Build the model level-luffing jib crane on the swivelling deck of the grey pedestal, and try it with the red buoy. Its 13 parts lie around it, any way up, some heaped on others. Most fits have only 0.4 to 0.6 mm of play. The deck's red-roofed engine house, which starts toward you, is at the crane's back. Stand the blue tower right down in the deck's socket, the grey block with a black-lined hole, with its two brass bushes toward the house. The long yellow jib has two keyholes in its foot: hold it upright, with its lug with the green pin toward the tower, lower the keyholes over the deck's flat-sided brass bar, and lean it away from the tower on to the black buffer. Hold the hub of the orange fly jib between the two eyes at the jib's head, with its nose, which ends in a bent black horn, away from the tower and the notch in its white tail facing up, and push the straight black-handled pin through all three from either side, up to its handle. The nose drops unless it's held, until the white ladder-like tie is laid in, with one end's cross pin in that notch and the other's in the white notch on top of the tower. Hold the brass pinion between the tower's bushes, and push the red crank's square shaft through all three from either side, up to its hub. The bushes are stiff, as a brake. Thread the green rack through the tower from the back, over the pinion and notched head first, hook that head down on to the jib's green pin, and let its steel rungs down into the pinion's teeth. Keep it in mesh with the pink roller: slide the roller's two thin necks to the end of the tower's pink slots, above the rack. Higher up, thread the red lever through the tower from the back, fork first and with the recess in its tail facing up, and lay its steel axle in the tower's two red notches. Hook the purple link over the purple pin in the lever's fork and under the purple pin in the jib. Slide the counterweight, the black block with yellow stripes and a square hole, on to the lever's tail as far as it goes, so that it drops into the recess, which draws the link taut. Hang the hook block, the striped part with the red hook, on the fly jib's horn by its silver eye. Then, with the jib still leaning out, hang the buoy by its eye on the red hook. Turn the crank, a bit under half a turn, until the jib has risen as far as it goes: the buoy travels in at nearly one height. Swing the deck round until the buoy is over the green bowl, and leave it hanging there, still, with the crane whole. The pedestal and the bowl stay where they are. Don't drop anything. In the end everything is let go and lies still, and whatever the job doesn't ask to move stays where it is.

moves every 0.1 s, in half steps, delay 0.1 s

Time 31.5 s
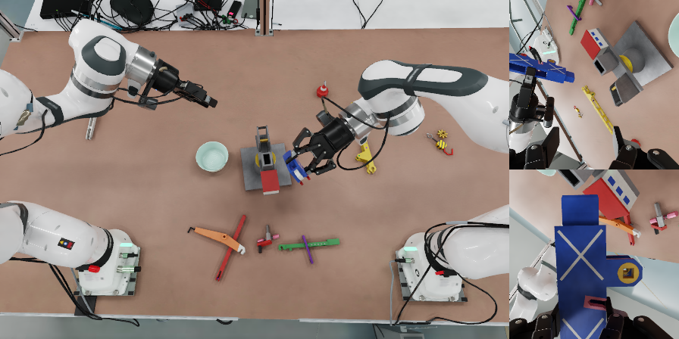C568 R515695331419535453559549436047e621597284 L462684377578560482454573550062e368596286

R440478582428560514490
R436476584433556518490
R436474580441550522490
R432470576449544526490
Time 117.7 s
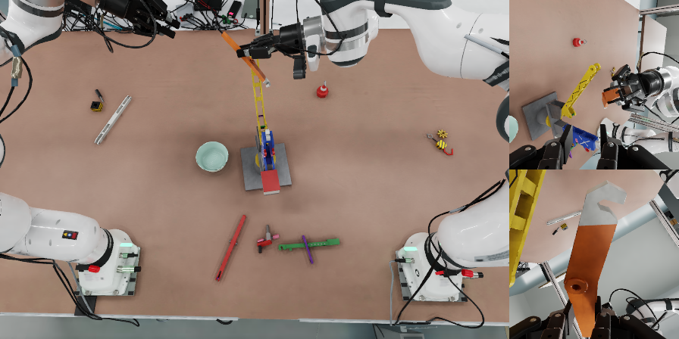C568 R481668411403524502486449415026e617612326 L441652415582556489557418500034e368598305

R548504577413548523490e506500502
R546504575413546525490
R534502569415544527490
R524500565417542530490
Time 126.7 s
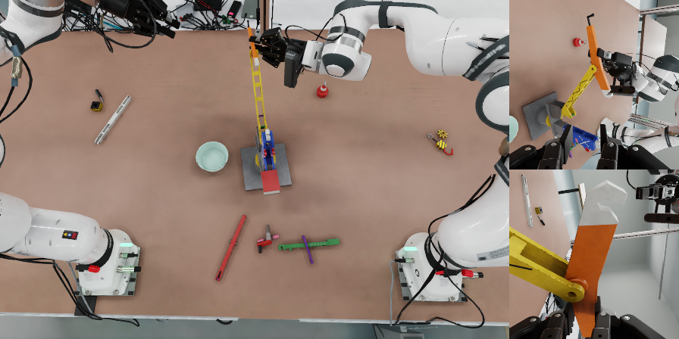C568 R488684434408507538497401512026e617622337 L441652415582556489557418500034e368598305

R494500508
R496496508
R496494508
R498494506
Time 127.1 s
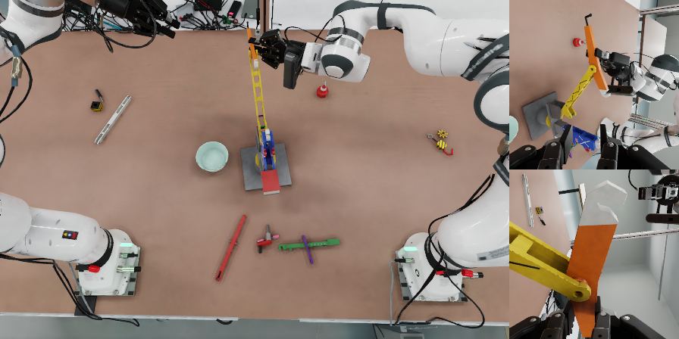C568 R488685434408506538498401511026e617623338 L441652415582556489557418500034e368598305

R498496504
hold
hold
hold
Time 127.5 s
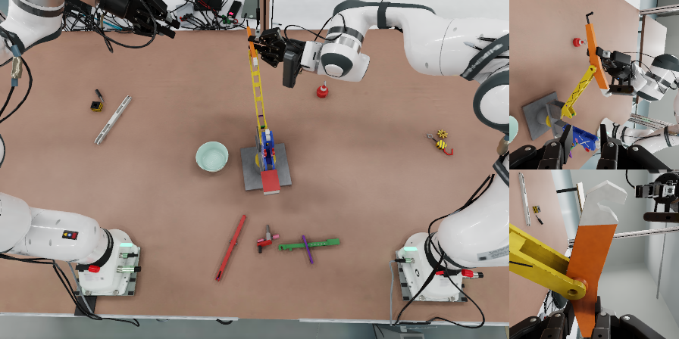C568 R488684435408506539499401511026e617623338 L441652415582556489557418500034e368598305

hold
L498502502
L494506502502502502500
L478524511512508506500
L461544519520512509500
L431574532535524517500
L405602545545532523500
L382622554553542526500
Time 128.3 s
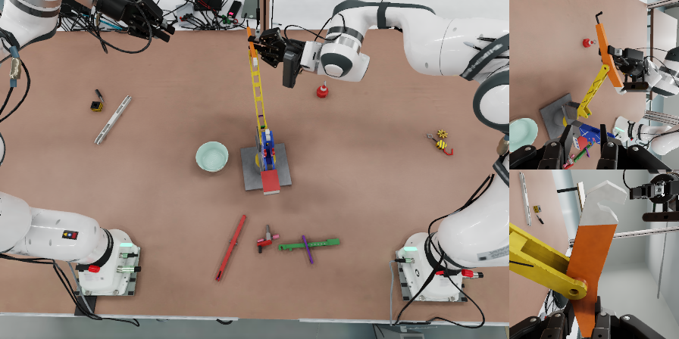C568 R488684435408506539498401511026e617623338 L434658416577563489562423488034e368599306

L368630560557550528500
L356630556559558530500
L351626552557564530500
L347620547553570528500
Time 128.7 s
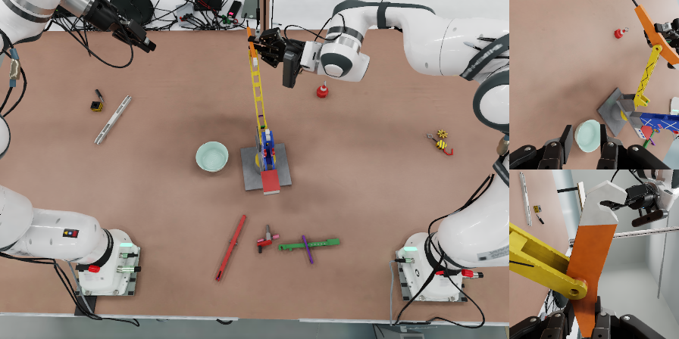C568 R488684435408506539498401511026e617623338 L413677422562578490566442452034e366600311

L345616543551574529500
L341614543547580527500
L341614543543582527500
L341614543539586525505
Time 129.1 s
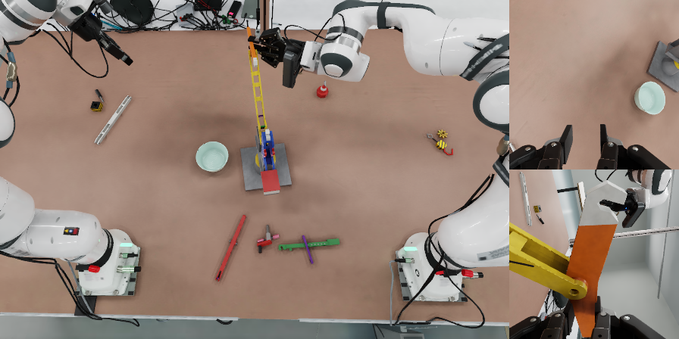C568 R488684435408506539498401511026e617623338 L388694427545589491548467419034e365602317

L341614545537590523505
L343616549535594521505
L345618553533596519500
L352622556530596515500
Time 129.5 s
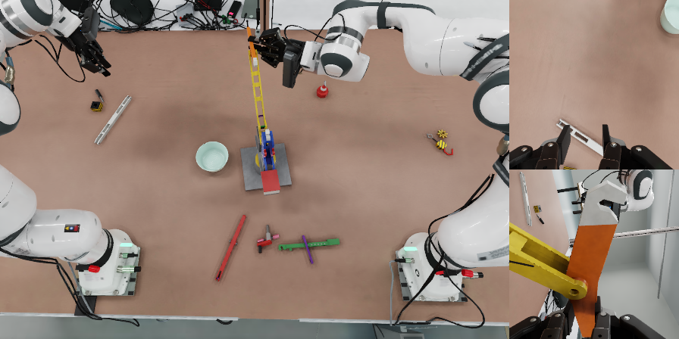C568 R488684435408506539498401511026e617623338 L362711432528596491509488401039e362606325

L356626560530598513500
L366622564530596511500
L374620568530594511500
L394604565530586509500
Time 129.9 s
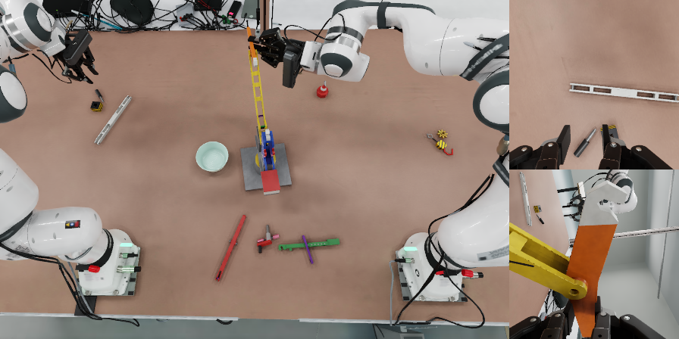C568 R488684435408506539498401511026e617623338 L339728439517598495462502407039e357613335

L408592563530580507500
L430576556528566505500
L443566550524556503500
L467562539518540501500e428540516
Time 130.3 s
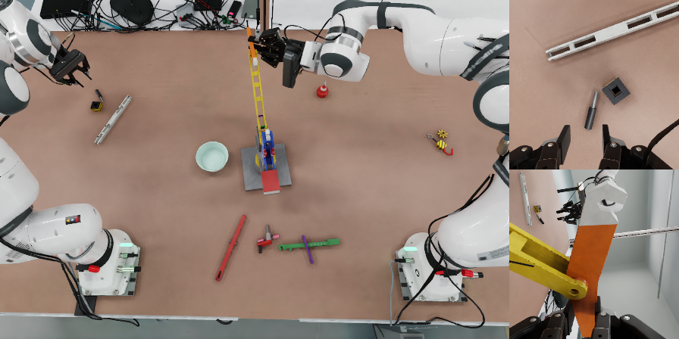C568 R488684435408506539498401511026e617623338 L324741446512599503430511429039e350620342

L483558533514528500500
L495546524510518498500
L501536520508512498500
L506522516506508498500e468516501
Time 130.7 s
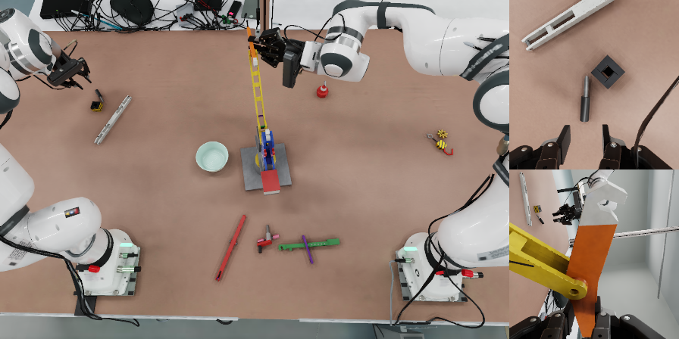C568 R488684435408506539498401511026e617623338 L320749449512599507422513439039e343624344

L508512514506506498500e472510499
L508506512506504498500
L504506510
L504506508
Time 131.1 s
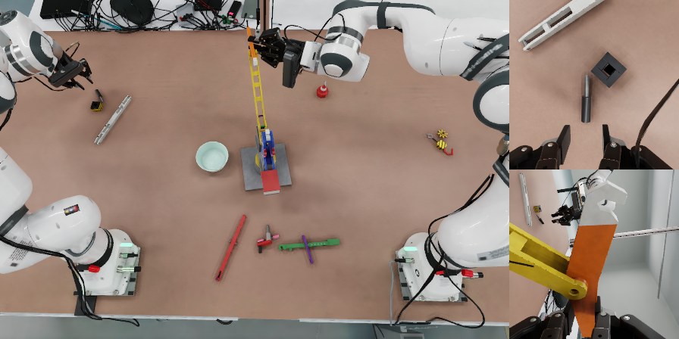C568 R488684435408506539498401511026e617623338 L321750450512599508420514441039e340626344

L506508508
L506508506
L504508502
L502504500
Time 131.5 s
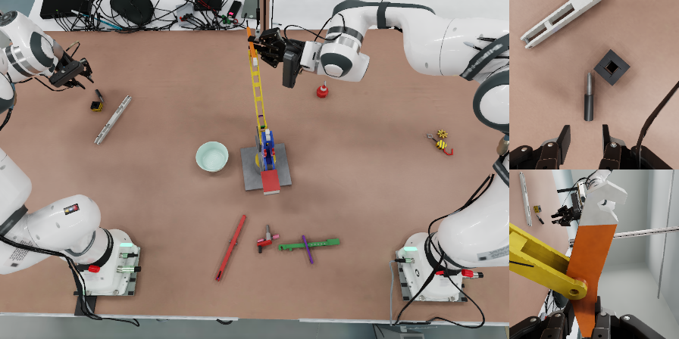C568 R488684435408506539498401511026e617623338 L321751451513599509420515442039e339626344

hold
hold
hold
hold
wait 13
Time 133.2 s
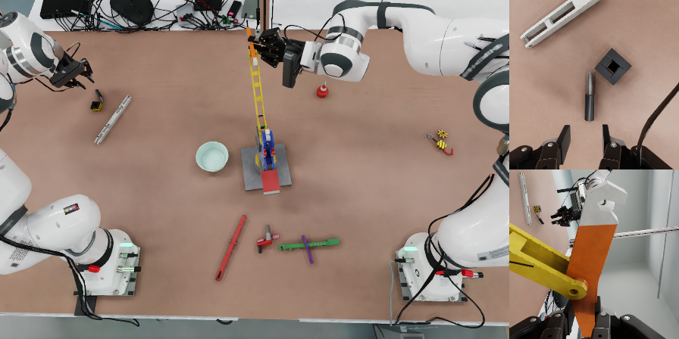C568 R488684435408506539498401511026e617623338 L321751452513599510420516442039e339626344

L500502496
L500502496
L500502496
L500502496
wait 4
L500500500498500502500
L502500500496500504500
L506504504490502512500
L512508506485502518500e511518520
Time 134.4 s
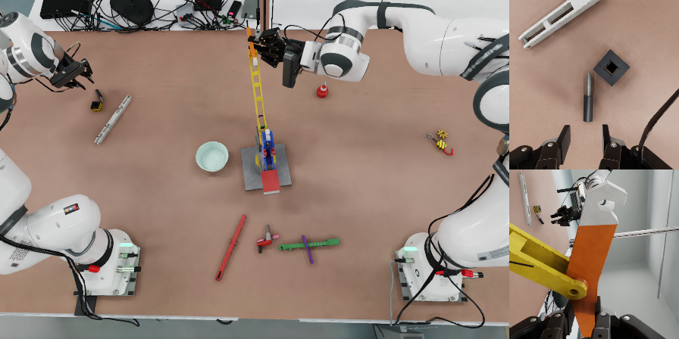C568 R488684435408506539498401511026e617623338 L321751451511599509420514442039e339626344

L518512511477504529500e523528533
L521514521475504533500
L517522530477504529500
L509536534481502527500
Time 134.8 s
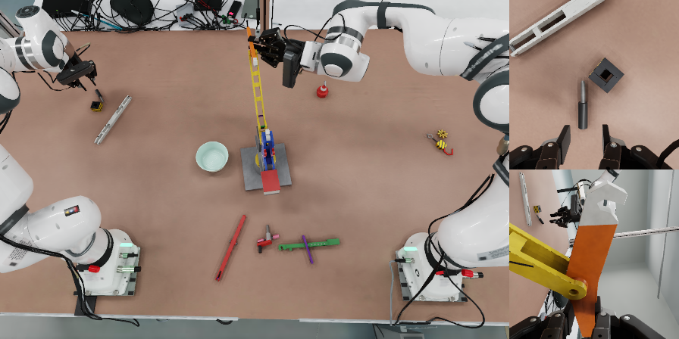C568 R488684435408506539498401511026e617623338 L323751449497600498418497443039e342627346

L497550528487500518500
L489558524490500510500
L487550520494500504500
L484544516
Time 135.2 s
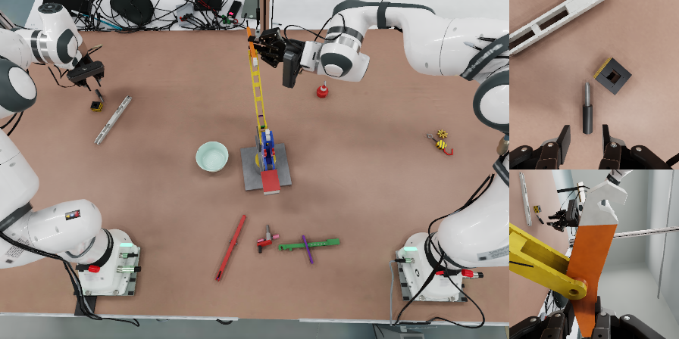C568 R488684435408506539498401511026e617623338 L325756451488599493418486444039e346631351

L486538516
L491534518
L495530520
L495530522
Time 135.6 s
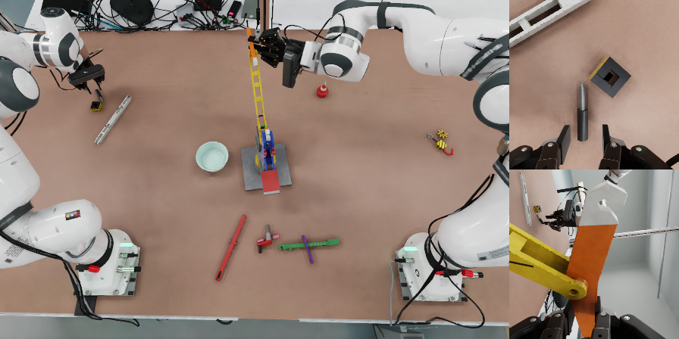C568 R488684435408506539498401511026e617623338 L324759450488599491419485444039e346633352

L495532522
L495530524e489534518
L495532524e489534518
L497530524
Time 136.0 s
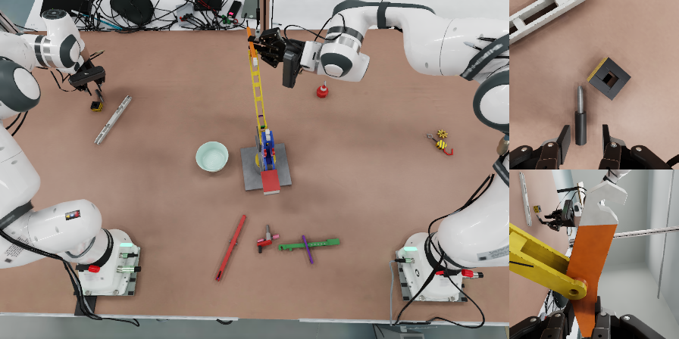C568 R488684435408506539498401511026e617623338 L323761449487599490419483444039e346634353

L499528526
L499524526
L499522526
L501520526
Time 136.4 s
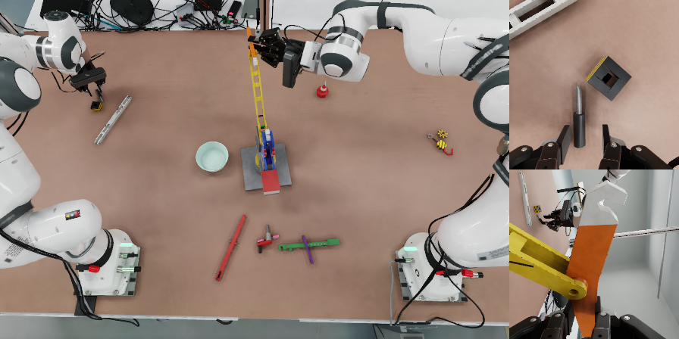C568 R488684435408506539498401511026e617623338 L323762449486598490419483444039e345635353

L501520526
L501518522
L499514518502500498461
L498506510502500500461
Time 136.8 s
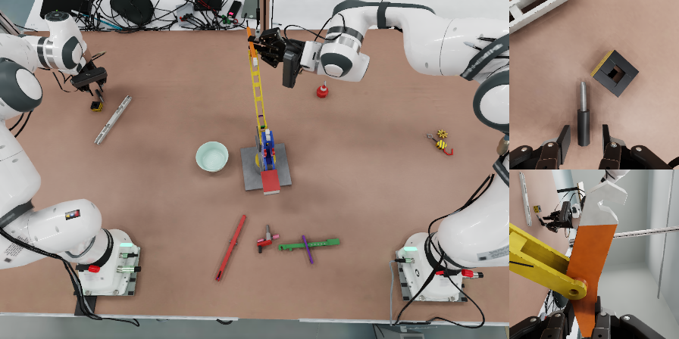C568 R488684435408506539498401511026e617623338 L323764451487599491419484444038e344637354

L500500504500500500463
L500496498500500500481
L500496496498500500486
L500496494498500500486
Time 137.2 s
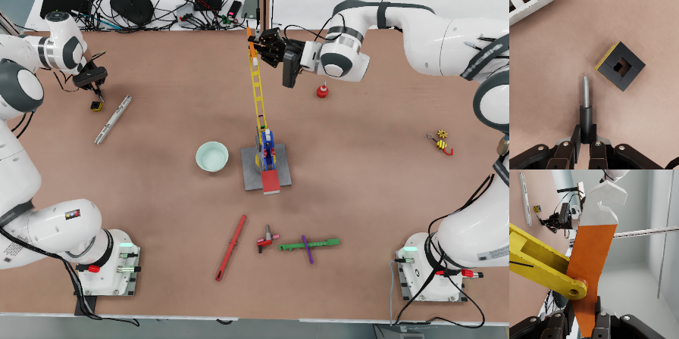C568 R488684435408506539498401511026e617623338 L323765453487599491419485444014e344639355

L502496496498500500486
L502496494
L502496494
L500496494
L500496494
L502496494
L502496496
L502496496
L502496498
hold
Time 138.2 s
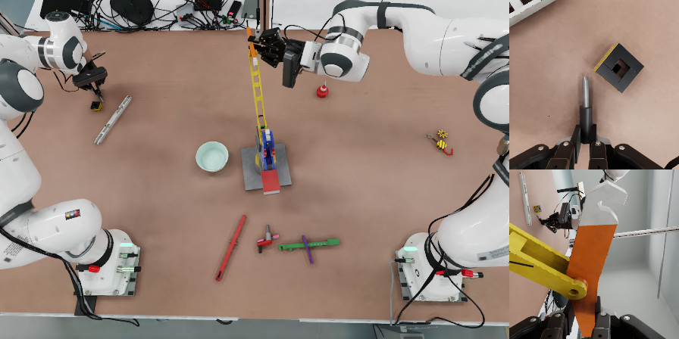C568 R488684435408506539498401511026e617623338 L323765452487599491419484444014e344639355

hold
hold
hold
hold
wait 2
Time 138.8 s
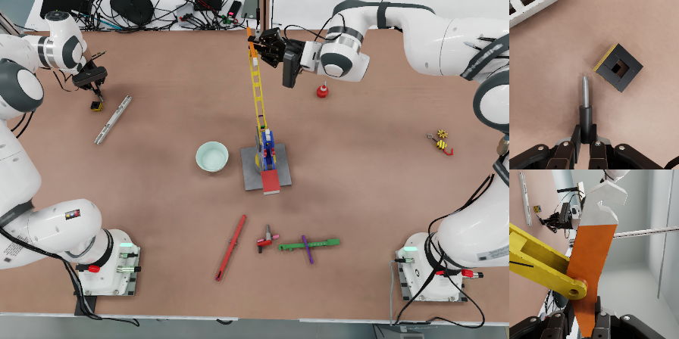C568 R488684435408506539498401511026e617623338 L323765452487599491419484444014e344638355

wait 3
L500498498
L500486498
L500474498
L504448500
L508428500
L530412501504496502490
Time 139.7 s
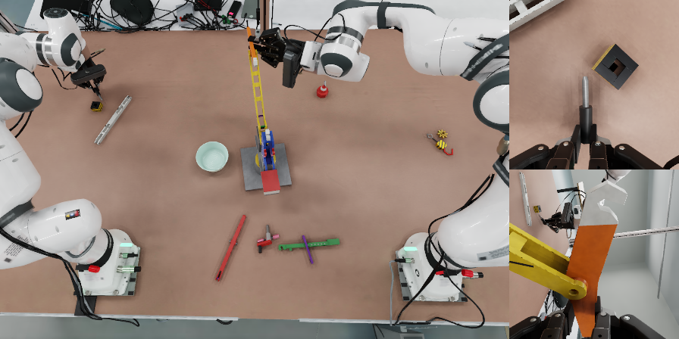C568 R488684435408506539498401511026e617623338 L323761453486599490419483444014e345636354

L550404503506492502490
L588404497510484506490
L618408493510478508490
L644408484514472508490
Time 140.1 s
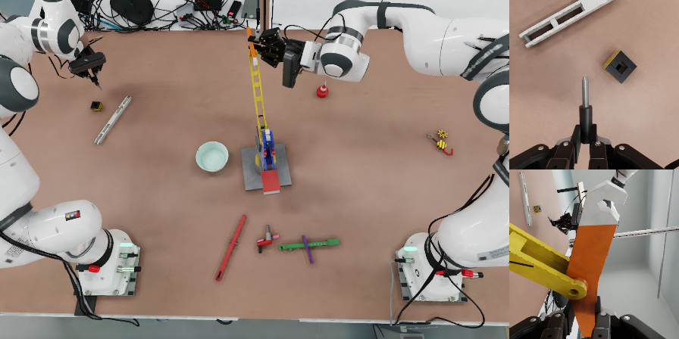C568 R488684435408506539498401511026e617623338 L330746455484599494421484440014e349629350

L657406477516468508490
L657404467520466507490
L653404457520466507490
L649404448522464505490
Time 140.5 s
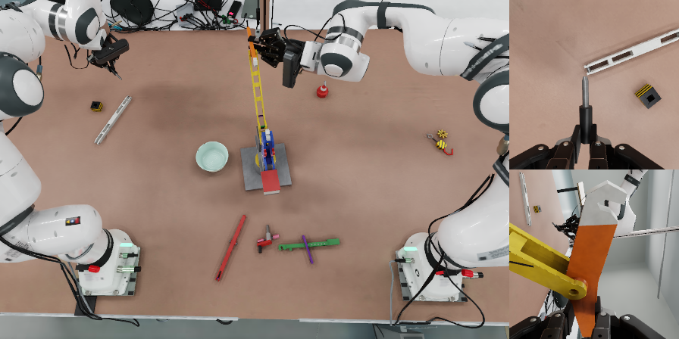C568 R488684435408506539498401511026e617623338 L355732455481598500432487428014e359620344

L644406442524464503490
L642410436526462501490
L642414432526462499490
L642418430528462495490
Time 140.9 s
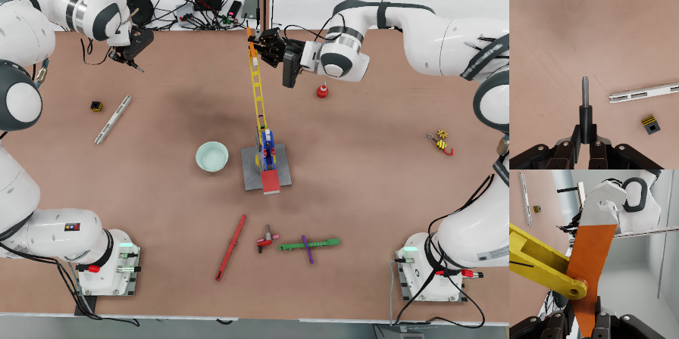C568 R488684435408506539498401511026e617623338 L380717448480598507446495416014e368611333

L644422428528462493490
L644428428528460489490
L648434430528460487490
L652440433528460483490
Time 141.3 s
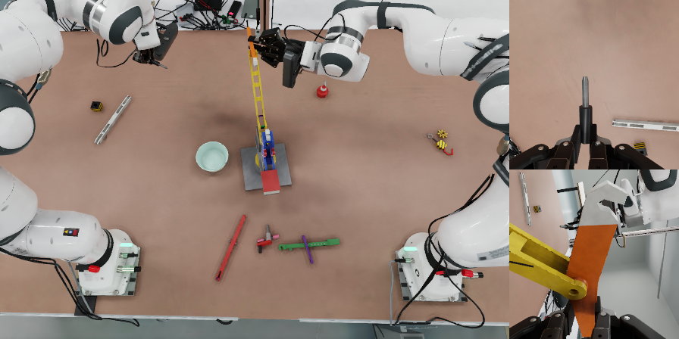C568 R488684435408506539498401511026e617623338 L404705438481597516464508407014e374604321

L656446437525460481490
L658454443523462477490
L659460447523462477490
L651466454519466475490
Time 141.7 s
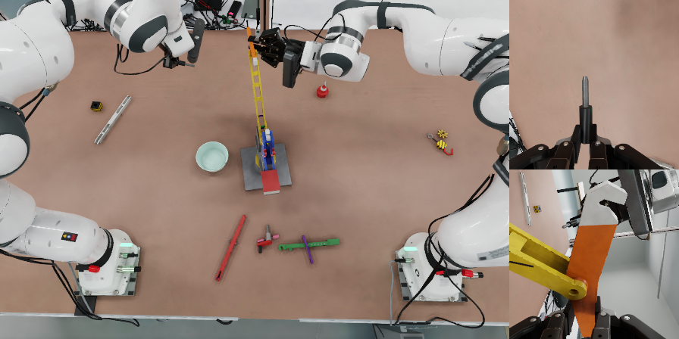C568 R488684435408506539498401511026e617623338 L429696428485596524484522404014e377601313

L645468460519468475490
L627470470517472477490
L615470479515476480490
L596474491514482484490
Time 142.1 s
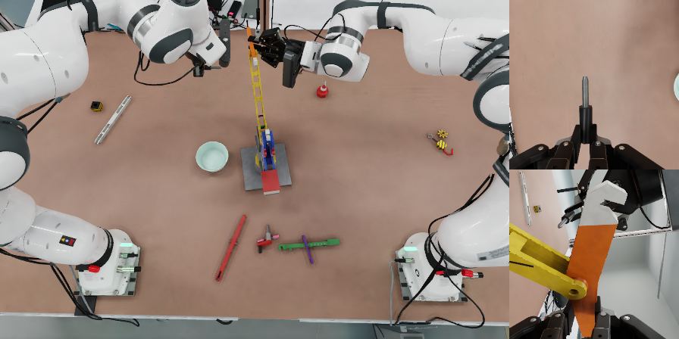C568 R488684435408506539498401511026e617623338 L451692418491595529502529404014e380601310

L582480500512486488490
L564488512508490490490
L555494520506494494490
L541500527504496496490
